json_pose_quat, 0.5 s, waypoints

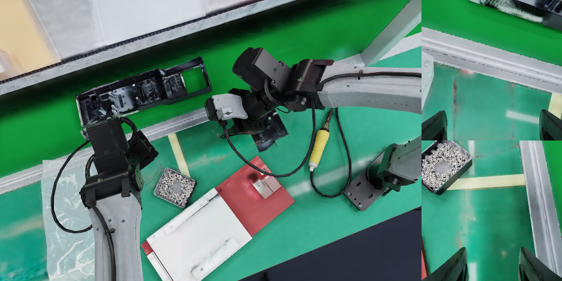R 341 -70 104, 23 62 -75, 92 -38 -3, 41. L 440 135 90, 44 -14 -89, -8 -99 12, 73. Camera 206 82 760, 19 -16 -97, -65 -76 0
{"right": {"position": [0.341, -0.070, 0.104], "rotation": [0.210, -0.781, -0.513, -0.288], "gripper": 0.041}, "left": {"position": [0.440, 0.135, 0.090], "rotation": [0.065, 0.971, -0.024, 0.229], "gripper": 0.073}}

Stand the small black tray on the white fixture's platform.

{"right": {"position": [0.264, -0.108, 0.128], "rotation": [0.203, -0.782, -0.513, -0.289], "gripper": 0.042}, "left": {"position": [0.360, 0.122, 0.102], "rotation": [0.001, 0.976, 0.153, 0.158], "gripper": 0.088}}
